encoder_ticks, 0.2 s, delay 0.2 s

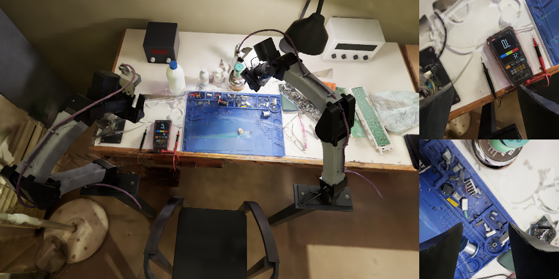R joints 36 123 116 -49 0 -20, 433 -135 147, 46 32 -82, 77 -60 20, 55. L joints -25 56 62 -54 0 0, 224 324 212, 61 -28 -74, -42 -91 0, 75. Camera -238 25 984, 42 2 -91, 6 -100 1
2455,3445,3368,1493,2053,1821,55,1758,2687,2751,1438,2047,2045,75

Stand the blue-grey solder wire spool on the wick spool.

2465,3413,3330,1388,2033,1615,54,1758,2687,2751,1438,2047,2045,75
